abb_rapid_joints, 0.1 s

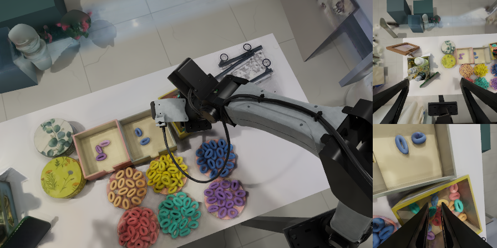R joints 29 114 76 -29 -6 -51, 384 -78 40, 27 27 -92, 96 -18 23, 24. L joints 12 77 99 -83 6 12, 279 350 319, 48 -1 -88, -3 -100 -1, 98. Camera 150 -4 759, 28 -10 -96, -35 -94 0
T_ROB_R: MoveAbsJ [28.7,114.5,75.9,-29.5,-6.2,-51.4], vmax, fine, tool0;
T_ROB_R: g_MoveTo 24.4;
T_ROB_L: MoveAbsJ [12.0,77.2,98.9,-83.4,6.2,12.1], vmax, fine, tool0;
T_ROB_L: g_MoveTo 98.1;

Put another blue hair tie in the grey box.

T_ROB_R: MoveAbsJ [29.0,115.5,77.0,-29.3,-6.3,-52.0], vmax, fine, tool0;
T_ROB_R: g_MoveTo 23.0;
T_ROB_L: g_MoveTo 98.2;
